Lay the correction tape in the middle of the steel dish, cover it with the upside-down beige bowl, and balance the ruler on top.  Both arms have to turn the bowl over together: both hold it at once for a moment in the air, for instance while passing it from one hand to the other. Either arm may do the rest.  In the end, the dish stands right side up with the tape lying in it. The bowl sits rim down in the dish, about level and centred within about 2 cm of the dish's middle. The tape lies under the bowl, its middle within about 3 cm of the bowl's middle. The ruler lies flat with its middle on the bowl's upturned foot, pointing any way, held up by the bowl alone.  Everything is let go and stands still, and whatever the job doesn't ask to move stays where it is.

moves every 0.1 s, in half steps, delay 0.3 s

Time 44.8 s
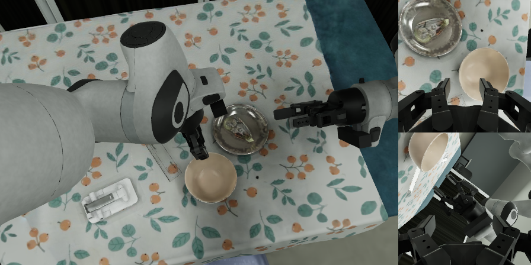C566 R540667331402500480512420442085e578571281 L501689325522596485526480406045e446560246

L512528511492498521500
R496498499 L510526512492498517500
R496498499 L512522513496500509500
L512516513
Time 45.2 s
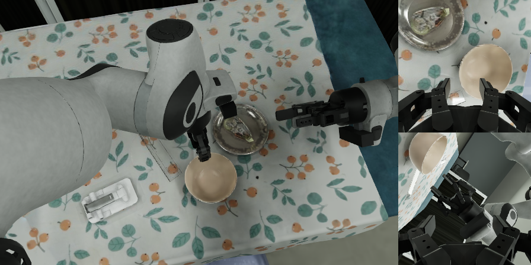C566 R541668332402499478513419443085e579573282 L500691324511598482529480407045e449562249

L510514512
L508512512
L508510510
L509510508
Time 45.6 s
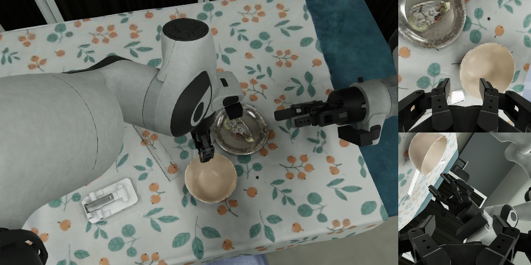C566 R541668332403500477514419443085e578573283 L501693325507598481530480407045e450564251

L509508506
L505506503
hold
hold
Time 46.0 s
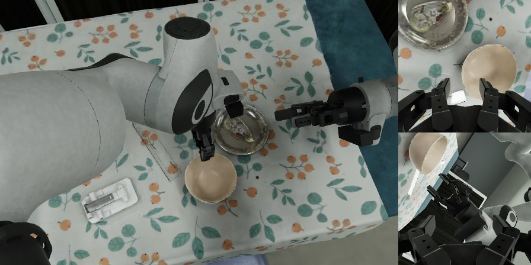C566 R541668332403500477513419443085e578573283 L502694326507598480530479407045e450564252

hold
L498496498
L498496498
L498496498
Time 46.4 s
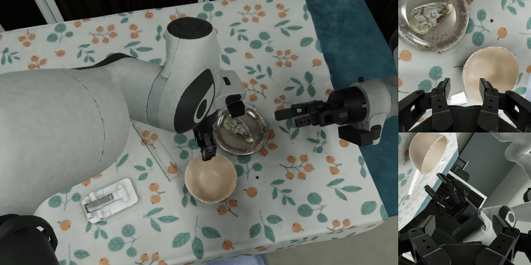C566 R541668332403500477513419443085e578573282 L502694326507598480530479407045e451565253

L498496498
L498496498
L498496498
L498496498
L498496498
L498496498
L498498498
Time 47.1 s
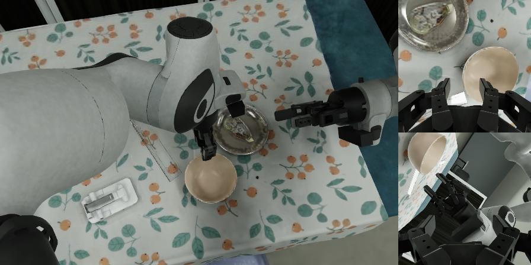C566 R541668331403500478513419443085e578573282 L502694326507598480530479407045e451565253

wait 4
L499508496
L501516494
L501528494
L503538495
L505546495
L508552500
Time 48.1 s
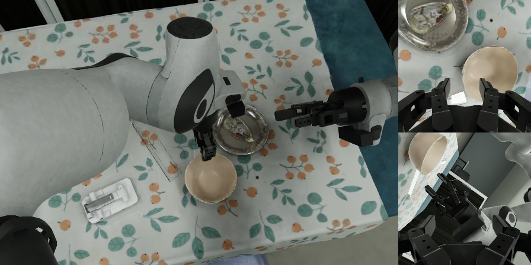C566 R541668331403500478513419443085e578573282 L502695326507598480530479407045e451565253

L512552502
L513550505
L512540509504498499460
L512530511504498499460
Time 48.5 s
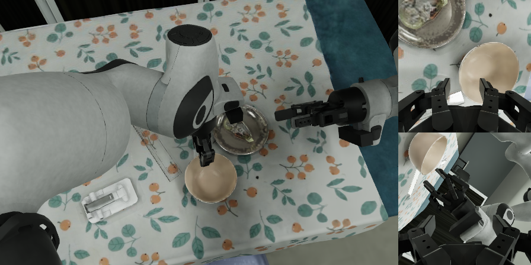C566 R541668331403500478513419443085e578573282 L501699323506597478530477407045e451566254

L510524512504498499460
L509520514507500497468
L509520514507500497478
L509520514505500497487
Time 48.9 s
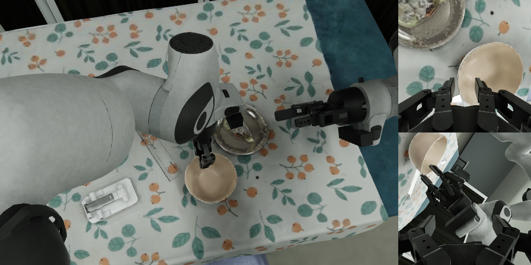C566 R541668331402500478513419443085e578573282 L502701323506597478531477408023e451567255

L508520510504500499495
L507518508
L505502507
L505486507
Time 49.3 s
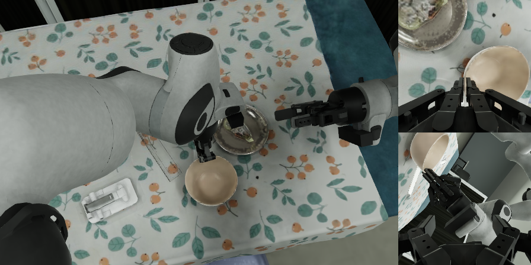C566 R541668331402500478513419443085e578573282 L502702324506598479530478407005e451567255

L505470507
L505452507
L503454507
L502460502
L500468498
L499476494
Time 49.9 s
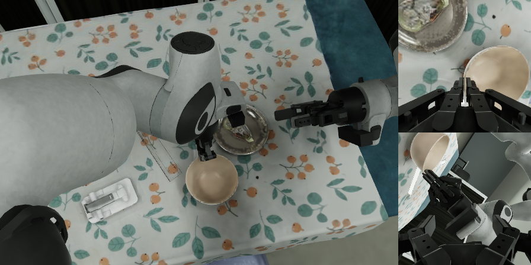C566 R541668331402500478513419443085e578573282 L503700325507598481530480407005e452567254

L500480492
L500480492
L500482492
L499484494
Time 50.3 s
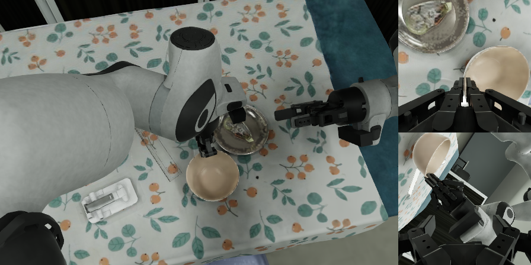C566 R541668331402500478513419443085e578573282 L503698326507598482530481407005e451566253

L501490496
L503496496
hold
L502504498
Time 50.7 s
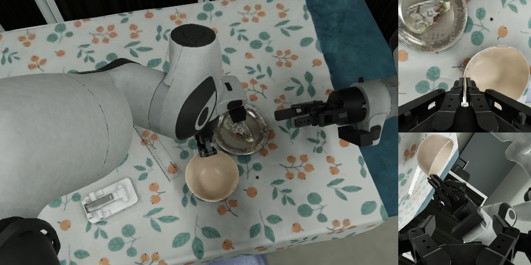C566 R541668331402500478513419443085e578573282 L502696325506598481530480407004e451565252

L500504500
L500504500
L500504500
L500504500
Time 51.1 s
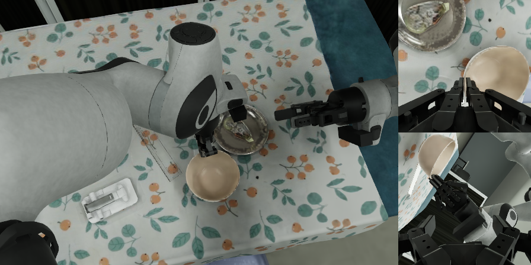C566 R541668331402500478513419443085e578573282 L503695324507598480531479407004e451565252

L500504500
L500504500
L500504500
L500504500
L500504500
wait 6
L500506502
L500512502
L500520502
L499528504
L501528506
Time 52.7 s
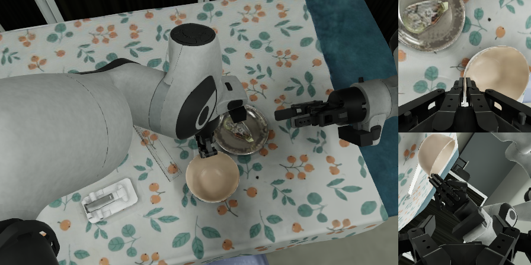C566 R541668331402500478513419443085e578573282 L503696324506598480530479407004e451565252

L500528508
L500522510
L502516511
L502510511504500499519
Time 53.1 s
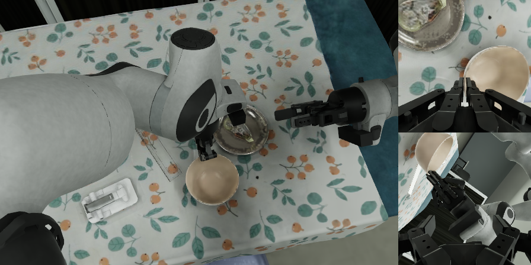C566 R541668331402500478513419443085e578573282 L503699323506597479530478407004e451566254

L502504511504500499519
L502502511504500499519
L502502511504500499515
L502502511504500499506
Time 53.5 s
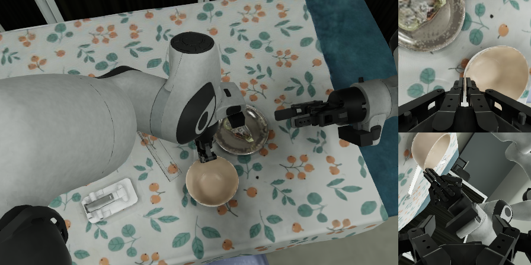C566 R541668331402500478513419443085e578573282 L503701323507597478530477407009e452567255

L500502508
L499504506
L499504504
hold
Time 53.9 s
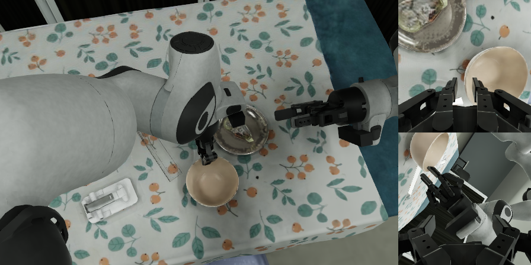C566 R541668331402500478513419443085e578573282 L503701324507598480530479407024e452567255

hold
hold
hold
L500502500
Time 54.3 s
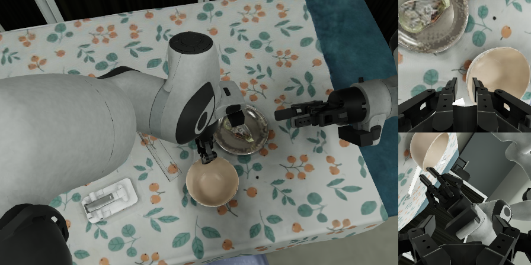C566 R541668331402500478513419443085e578573282 L503701324507598480530479407024e452567255

L500506498
L500510498
L500514498
L498516498
L499516496
L498512498
L498506498
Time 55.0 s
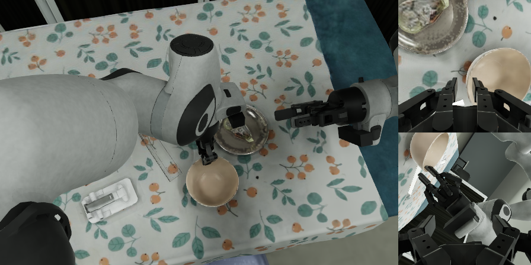C566 R541668331402500478513419443085e578573282 L503703324508598480530479407024e452568256

L496502499
hold
hold
hold
